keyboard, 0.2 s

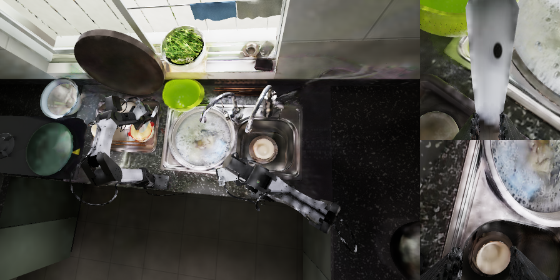R -64 984 91, -36 91 21, -16 -29 94, 36. L -483 1037 362, 54 78 30, 48 0 -88, 17. Camera 1155, -17 96 22, 99 17 0

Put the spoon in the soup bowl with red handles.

L> x17
